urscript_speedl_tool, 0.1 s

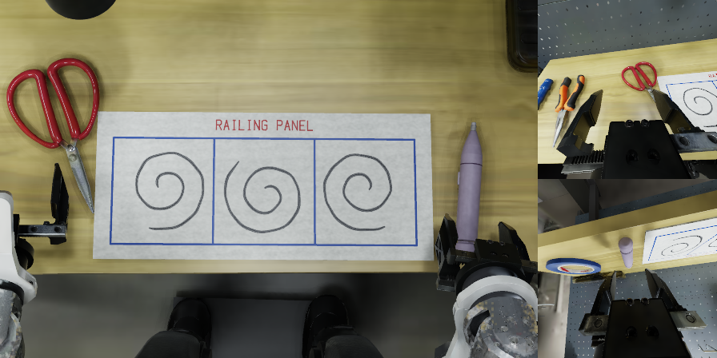R 208 793 74, 6 75 66, -99 -5 14, 48. L -232 791 123, -6 44 90, 99 15 -1, 83. Camera 849, 1 99 15, 100 -1 0

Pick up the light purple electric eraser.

speedl(in_tool([0.016, 0.006, 0.005, -0.04, 0.00, -0.15]), a=5) # right
rq_move(107) # right
speedl(in_tool([0.000, 0.000, 0.000, 0.00, 0.00, 0.00]), a=5) # left
rq_move(0) # left
